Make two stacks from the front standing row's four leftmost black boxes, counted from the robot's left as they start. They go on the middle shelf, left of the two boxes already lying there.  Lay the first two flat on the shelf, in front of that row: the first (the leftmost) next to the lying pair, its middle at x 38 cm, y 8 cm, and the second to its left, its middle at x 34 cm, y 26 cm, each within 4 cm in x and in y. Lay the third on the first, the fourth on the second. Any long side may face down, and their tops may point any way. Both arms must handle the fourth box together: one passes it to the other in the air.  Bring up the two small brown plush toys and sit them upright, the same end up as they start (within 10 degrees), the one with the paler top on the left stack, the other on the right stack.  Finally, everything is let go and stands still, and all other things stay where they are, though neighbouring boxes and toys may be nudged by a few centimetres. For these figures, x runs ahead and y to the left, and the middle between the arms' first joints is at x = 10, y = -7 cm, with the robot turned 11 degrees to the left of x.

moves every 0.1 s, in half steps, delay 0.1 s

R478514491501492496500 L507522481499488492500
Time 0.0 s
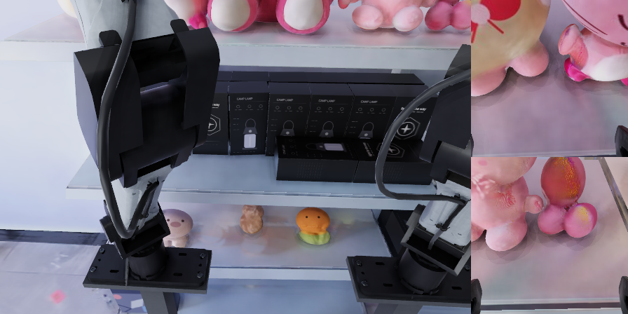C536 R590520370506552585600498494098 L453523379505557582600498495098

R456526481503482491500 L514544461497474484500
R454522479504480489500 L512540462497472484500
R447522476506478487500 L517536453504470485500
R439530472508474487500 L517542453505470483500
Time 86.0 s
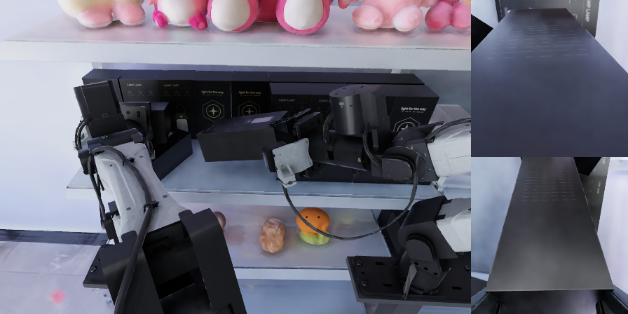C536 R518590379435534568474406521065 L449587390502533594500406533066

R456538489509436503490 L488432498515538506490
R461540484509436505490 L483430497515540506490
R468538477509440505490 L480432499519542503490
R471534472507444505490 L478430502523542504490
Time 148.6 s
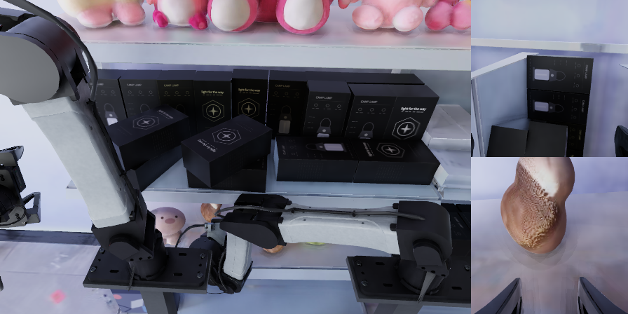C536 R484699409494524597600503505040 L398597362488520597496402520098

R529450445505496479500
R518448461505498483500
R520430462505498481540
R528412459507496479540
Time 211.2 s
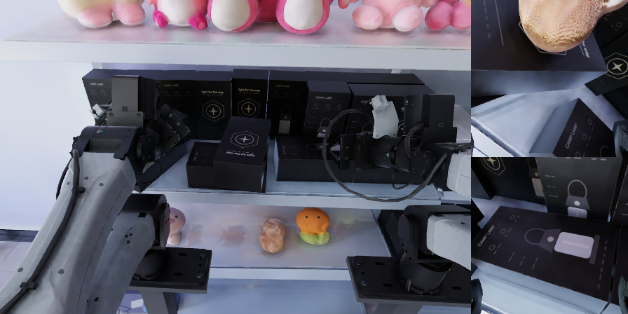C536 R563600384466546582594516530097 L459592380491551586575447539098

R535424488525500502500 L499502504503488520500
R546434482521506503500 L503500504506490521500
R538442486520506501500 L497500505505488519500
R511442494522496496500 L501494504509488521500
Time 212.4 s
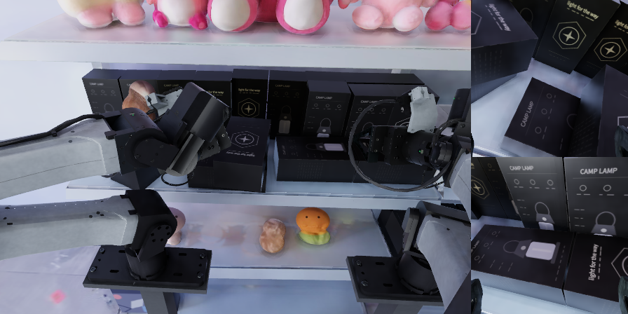C536 R573590381471537588596515525097 L478589380498542591593467518098

L507464505514494502500
L505466505512494502500
L507466505512494502500
L509468505512494502500
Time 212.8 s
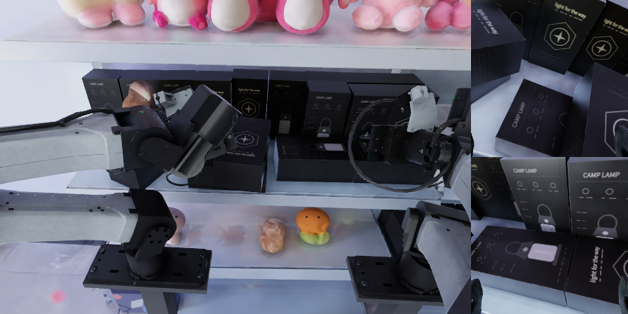C536 R572590381471537588595515526097 L481588380499540591594470515098

L509468505512494502500
L501468506512494498500
L497468507512492496500
L493470505512492496500
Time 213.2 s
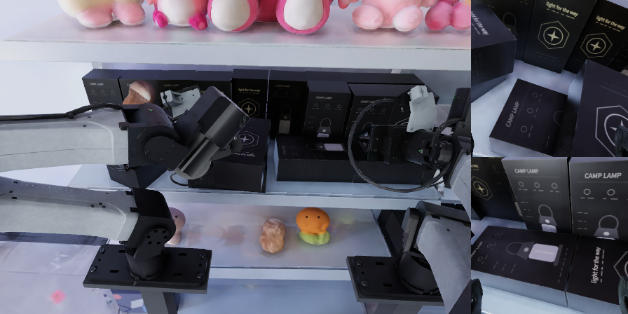C536 R572590381470537588595515526097 L483588380499540592595472513098

L493470505512492496500
L493472505512492496500
L493472505510492496500
L495476505508492497500
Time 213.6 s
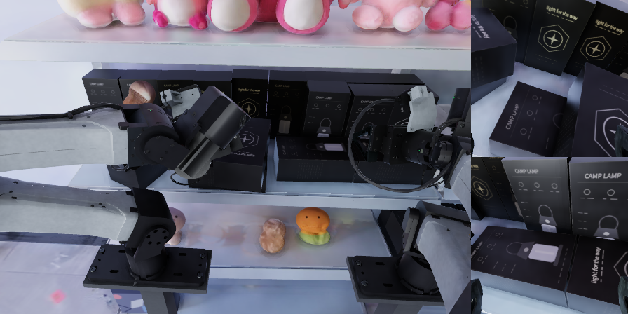C536 R572590381470537588595514526097 L482586380498537593595471514098

L496484503506494497500
L498494500
L498500500
hold
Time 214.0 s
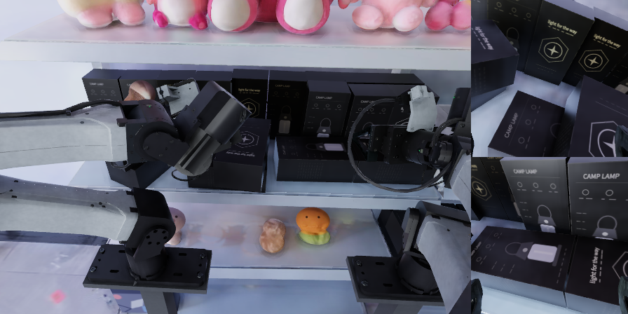C536 R572590381471537588596514526097 L482584380496535594594469515098

hold
hold
L530494495505506505500
L557486491512510510500
L575480486518512511500
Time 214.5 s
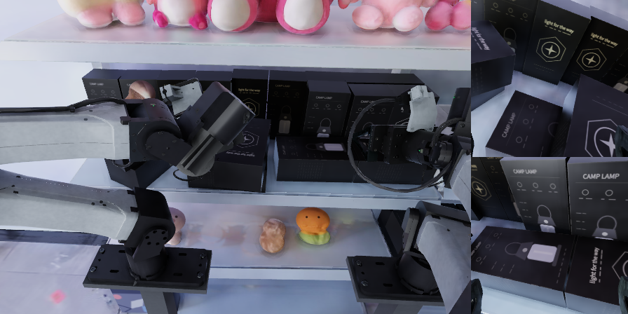C536 R572590381471537588596514526097 L487584379499534594596473510098

L575480486519508505500
L572484484516508501500
L574490484514508498500
L553492487510506496500
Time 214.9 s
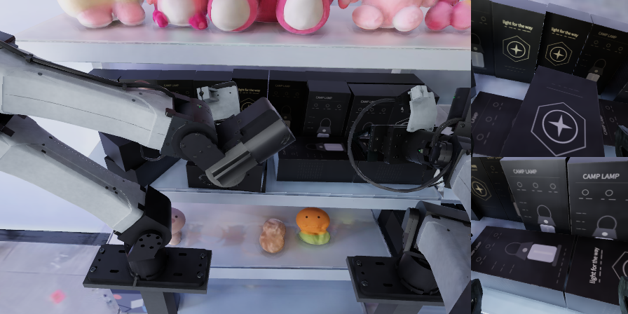C536 R572590381471537588596514526097 L501583376505527596598479501098

L550506486508504499500
L556520483506506499500
L567532479506508499500
L556548481504506501500
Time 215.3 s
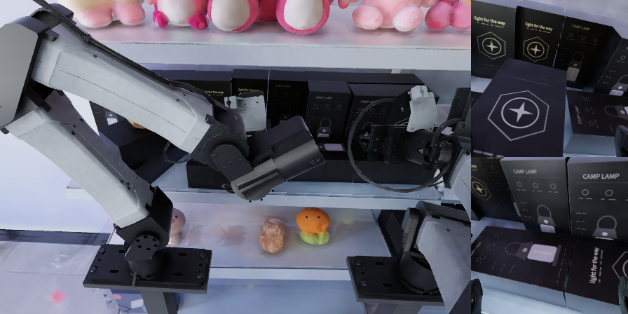C536 R572590381471537588596514526097 L512586374509524597598481495098

L544558483503502504500
L534570484501502508500
L523552490
L507562491496500503500
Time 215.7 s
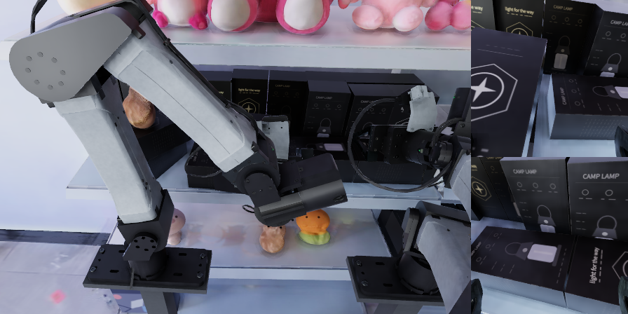C536 R572590381471537588596514526097 L518594372508518598599488494098

L497584492489502506500
L494612489485504509500
L492618489475506506500
L486640488467506511500
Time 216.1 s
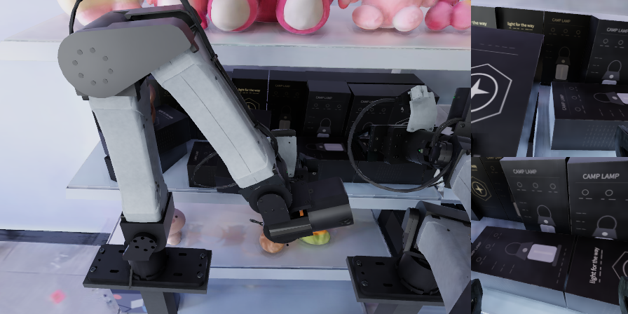C536 R572590381471537588596514526097 L520599371507510599599492494098

L480640489467504511500
L476628492480502511500
L475590494485500509500
L479584495487500510500
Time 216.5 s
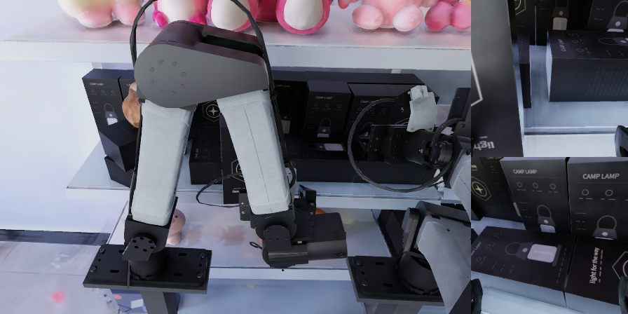C536 R572590381471537588596514526097 L520618369508522597600495493098

L489582496491498508500
L495590497493498507500
L492588501491496506500
L485586509491494506500
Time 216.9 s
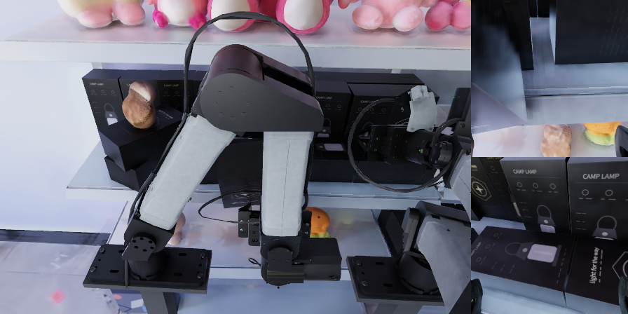C536 R572590381471537588596514526097 L521630369507524597600498493098

L474592512489492510500
L468572513492492513500
L477570518494492515500
L491574520496492511500
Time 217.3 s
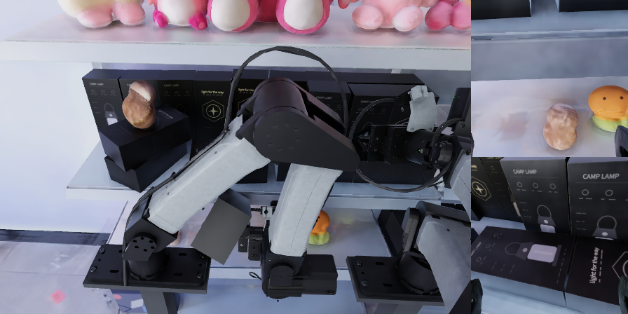C536 R572590381471537588596514526097 L520643370503527596600501496098

L494586523496492513500
L489566518496494515500
L495562521496496515500
L506566525496494511500
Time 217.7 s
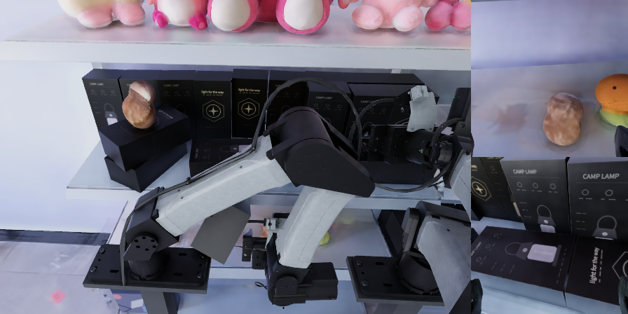C536 R572590381471537588596514526097 L522654373499528596600502500098

L507578531496494513500
L498562525494496513500
L496562525494496515500
L501564530496496515500
